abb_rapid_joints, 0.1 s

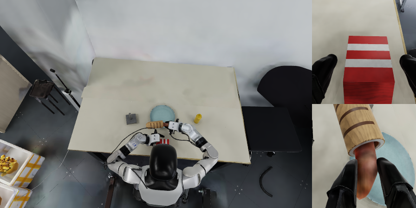R joints -63 -55 54 4 34 8 37, 340 -24 92, 31 79 -53, 92 -11 38, 24. L joints -33 47 -34 -16 -28 23 -47, 227 -7 55, 5 -89 -46, -100 -6 1, 76. Camera -95 42 1193, 47 1 -88, 7 -100 2
T_ROB_R: MoveAbsJ [-62.9,-54.9,54.1,4.3,33.7,8.1,37.3], vmax, fine, tool0;
T_ROB_R: g_MoveTo 24.4;
T_ROB_L: MoveAbsJ [-32.9,46.9,-34.1,-16.2,-28.0,23.4,-46.7], vmax, fine, tool0;
T_ROB_L: g_MoveTo 76.5;

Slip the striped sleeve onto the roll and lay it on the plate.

T_ROB_R: g_MoveTo 0.0;
T_ROB_L: MoveAbsJ [-32.4,43.3,-37.5,-11.2,-23.6,19.4,-45.7], vmax, fine, tool0;
T_ROB_L: g_MoveTo 66.1;
